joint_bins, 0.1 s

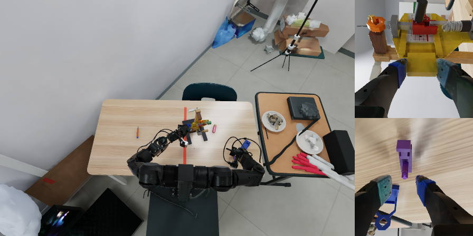R joints 22 61 -63 67 -86 19 22, 252 -362 28, 31 -14 -94, 39 92 -1, 28. L joints -28 -32 58 79 48 17 -16, 351 -30 225, 57 -82 0, -3 -2 -100, 34. Camera -160 24 1328, 46 2 -89, 4 -100 0

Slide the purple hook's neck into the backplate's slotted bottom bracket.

129 125 127 124 127 126 128 76 128 128 128 128 128 128 128 1
